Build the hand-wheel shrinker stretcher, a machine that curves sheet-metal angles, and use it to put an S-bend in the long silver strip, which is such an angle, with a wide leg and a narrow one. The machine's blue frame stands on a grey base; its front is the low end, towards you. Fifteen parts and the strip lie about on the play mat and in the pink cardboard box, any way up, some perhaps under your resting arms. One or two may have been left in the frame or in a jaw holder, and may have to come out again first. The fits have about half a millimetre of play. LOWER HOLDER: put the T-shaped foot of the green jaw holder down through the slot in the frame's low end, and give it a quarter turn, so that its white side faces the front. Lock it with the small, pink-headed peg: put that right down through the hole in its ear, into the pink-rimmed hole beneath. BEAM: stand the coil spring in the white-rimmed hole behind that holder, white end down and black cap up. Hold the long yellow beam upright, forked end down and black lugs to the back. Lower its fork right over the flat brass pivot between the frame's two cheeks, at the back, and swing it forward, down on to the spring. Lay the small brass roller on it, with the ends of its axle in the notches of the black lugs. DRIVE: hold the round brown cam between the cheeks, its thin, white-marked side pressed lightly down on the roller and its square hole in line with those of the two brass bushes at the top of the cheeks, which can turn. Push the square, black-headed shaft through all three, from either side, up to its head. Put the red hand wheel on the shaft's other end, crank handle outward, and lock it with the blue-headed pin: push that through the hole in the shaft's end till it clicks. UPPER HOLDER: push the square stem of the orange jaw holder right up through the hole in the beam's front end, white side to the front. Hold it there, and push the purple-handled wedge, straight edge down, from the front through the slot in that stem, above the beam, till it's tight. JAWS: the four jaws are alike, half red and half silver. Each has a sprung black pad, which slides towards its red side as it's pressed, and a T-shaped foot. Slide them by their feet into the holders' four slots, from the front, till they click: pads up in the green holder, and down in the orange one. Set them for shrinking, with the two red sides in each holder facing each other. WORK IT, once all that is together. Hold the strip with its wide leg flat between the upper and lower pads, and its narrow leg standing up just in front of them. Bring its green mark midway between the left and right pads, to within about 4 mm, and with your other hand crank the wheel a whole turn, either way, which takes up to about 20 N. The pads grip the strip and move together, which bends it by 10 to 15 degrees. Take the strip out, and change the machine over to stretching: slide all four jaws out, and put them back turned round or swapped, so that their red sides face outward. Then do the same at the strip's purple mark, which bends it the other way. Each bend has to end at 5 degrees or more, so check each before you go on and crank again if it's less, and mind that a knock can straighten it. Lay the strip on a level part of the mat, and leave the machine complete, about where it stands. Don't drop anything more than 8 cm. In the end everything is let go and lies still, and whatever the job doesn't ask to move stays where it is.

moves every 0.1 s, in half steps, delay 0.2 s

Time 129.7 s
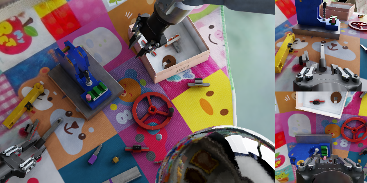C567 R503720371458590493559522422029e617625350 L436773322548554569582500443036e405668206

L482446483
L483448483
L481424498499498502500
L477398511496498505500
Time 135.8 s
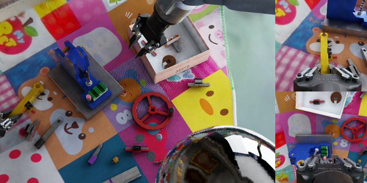C567 R503720371458590493559522422029e617625350 L416776347538571559584501445020e404681224

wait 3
L501496498
L501490498
L501476498
L501462503
L494428513503504508490
L490400522508506517490
L487406527512508527490
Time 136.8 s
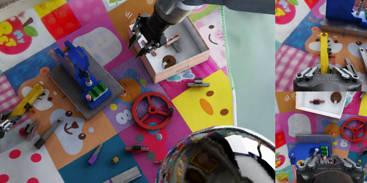C567 R503720371458590493559522422029e617625350 L416772345537573557583501445020e404679222

L490434522513512535490
L496448518513514535490
L494450517513512533490
L493450519513512533490
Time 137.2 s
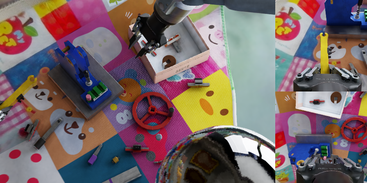C567 R503720371458590493559522422029e617625350 L412759349524576560576524440020e403673219

L493450519513514533490e502494486
L493448521515514534490e502496486
L492448523516514532490
L493452521516516532490
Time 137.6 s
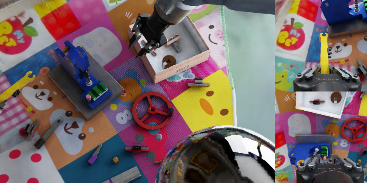C567 R503720371458590493559522422029e617625350 L409752352510575565562546436020e403671216

L492450523518516533490
L493450521516516532490
L496452522517516530490
L495450524520518529490
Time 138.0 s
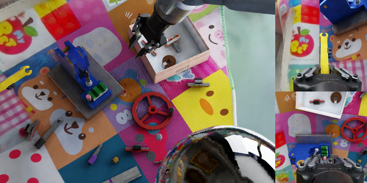C567 R503720371458590493559522422029e617625350 L407744355501570572541565436020e403670214

L497454521517518530490
L495454520517518530490
L500452524518518528490
L501456522518518528490
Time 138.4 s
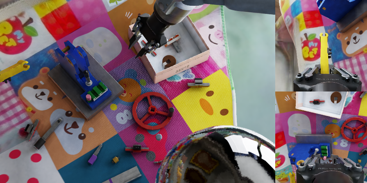C567 R503720371458590493559522422029e617625350 L406737359497560580517579441020e403668212

L502454523518520528490
L503456521518520528490
L502456523518520528490
L505460522516520527490
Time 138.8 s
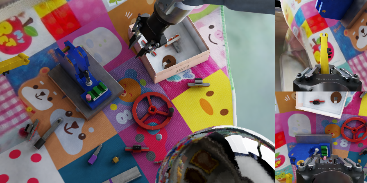C567 R503720371458590493559522422029e617625350 L406730364498549587492587451020e403668211

L507458523516520527490
L511458523517522525490
L513460524517524525490
L513462524516522527490e501514507
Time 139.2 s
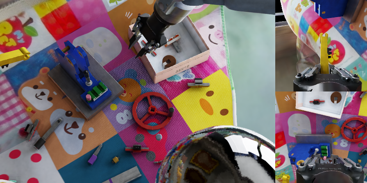C567 R503720371458590493559522422029e617625350 L409723367503540592467587463020e403668212

L516460523514522526490e500516509
L522460524515524525490
L520462523515524525490
L522462524515524525490
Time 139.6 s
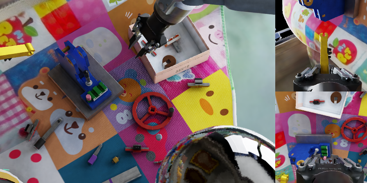C567 R503720371458590493559522422029e617625350 L413718371513532594445581480020e403670213

L524462524515524525490
L528464524512526526490
L529466522511526525490
L528464524511526525490
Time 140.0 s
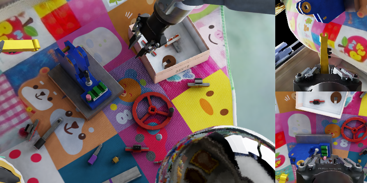C567 R503720371458590493559522422029e617625350 L419713375526528592429570498020e403671217

L531466523510526527490
L533468524510526527490
L534468522509526524490
L534470522507526523490
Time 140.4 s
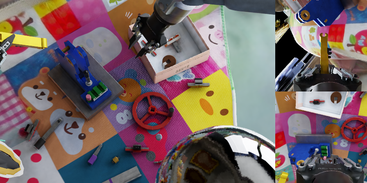C567 R503720371458590493559522422029e617625350 L427709379538530587418555517020e402672224

L535470521506526525490
L535472521505526527490
L535474521505526527490
L535476521503526526490
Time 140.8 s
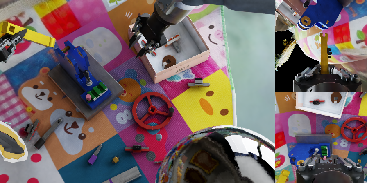C567 R503720371458590493559522422029e617625350 L435707382549536579415539535020e401671232

L535478519503526528490
L533478520501526527490
L533480520499524526490
L529484518498524528490
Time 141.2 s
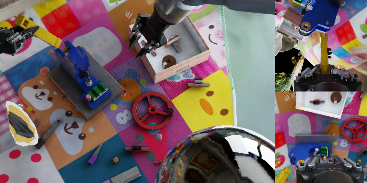C567 R503720371458590493559522422029e617625350 L442706384556547568418523552020e402668242

L530488516498524528490
L527490517497522530490
L526492514495522529490
L521496512498516519490
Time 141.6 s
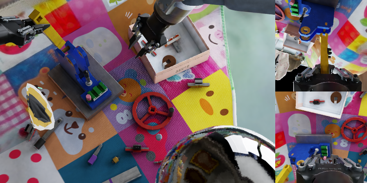C567 R503720371458590493559522422029e617625350 L449707386556561556425508565020e403663252

L512502512499508511490e506470525
L506510507499504506490e504476515
L510502507500504504490
L509498509500502504490
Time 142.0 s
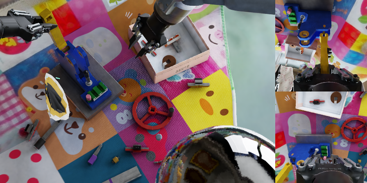C567 R503720371458590493559522422029e617625350 L452710387553568550430503571020e404659259

L507498508
L506498507503502504490
L506500505502504505490e503480508
L508500506e504478511
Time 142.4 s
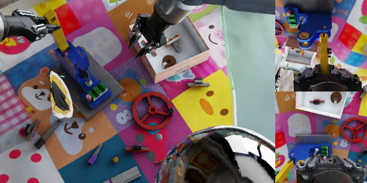C567 R503720371458590493559522422029e617625350 L453711388552570549431501572020e405657261

L506494505
L502492505
L500492504
L501492503
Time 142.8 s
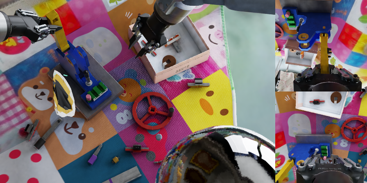C567 R503720371458590493559522422029e617625350 L454712388552571548432500573020e405655262

L501492503
L501492503
L501492503
L501492503
L501492503
L501494503
L501496503
L501496503
L502496501
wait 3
L500496500
L501494498501498498490
L501498498
L501504498
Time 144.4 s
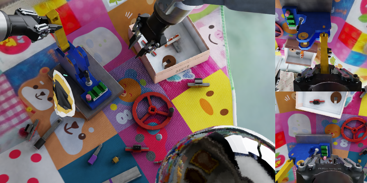C567 R503720371458590493559522422029e617625350 L454711389552570549431500573020e405655262

L500512500
L500516500e500490500
L498514499e500486500
L496514498
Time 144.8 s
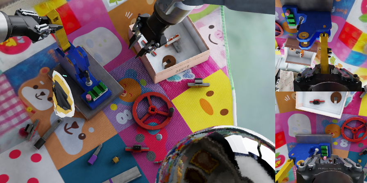C567 R503720371458590493559522422029e617625350 L455712389552569549431500572020e405655262

L496518498
L496520498
L497524496
L497530496
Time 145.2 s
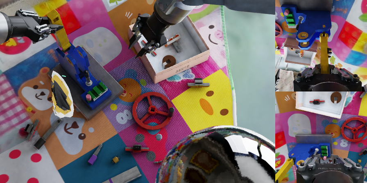C567 R503720371458590493559522422029e617625350 L455712389552569550431500573020e405653262

L498532495
L499532493
L497532492e501496503
L497532492e501496503
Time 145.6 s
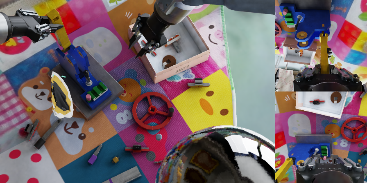C567 R503720371458590493559522422029e617625350 L455712390553568551431499573020e405653262

L498532490495500502490
L498530490495500502490
L498532490495500502490
L498532490495500502490
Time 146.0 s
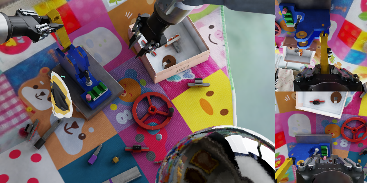C567 R503720371458590493559522422029e617625350 L455712390553568551431499573020e405653262

L496530489495500502490
L496530489495500502490
L498532490495500502490
L496532489495500502490
L496530489495500502490
L496532489494500504490
L498520490492500503490
L498508490492500503490
L498496490
L498486495
L498490499
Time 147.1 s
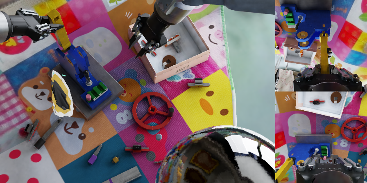C567 R503720371458590493559522422029e617625350 L455712389552569549431500573020e405652262

L499496502
hold
hold
hold
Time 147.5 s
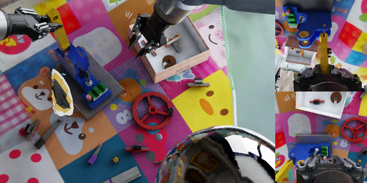C567 R503720371458590493559522422029e617625350 L455711389552570549431501573020e406651262

hold
L498502499
L496504498502502501490
L497504496
L496508498
L496512498
L498514499
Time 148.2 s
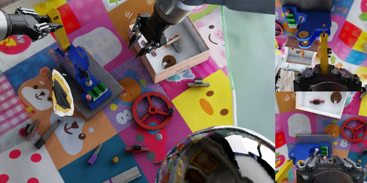C567 R503720371458590493559522422029e617625350 L455711389552570549432500573020e406651262

L498516499
L496516498e500492500
L496512498e501490498
hold
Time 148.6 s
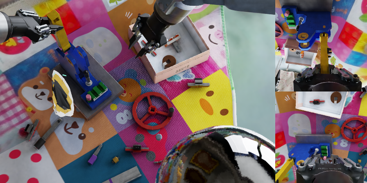C567 R503720371458590493559522422029e617625350 L454714389552570549432500573020e406651262

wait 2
L499504502
L499510502
L500510500
L501512498
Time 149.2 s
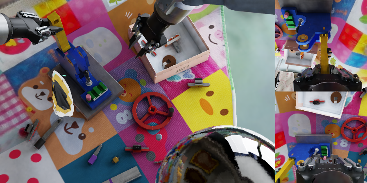C567 R503720371458590493559522422029e617625350 L454715389552570549432500573020e406651262

L501514498
L503512499
L500508500
L500504500
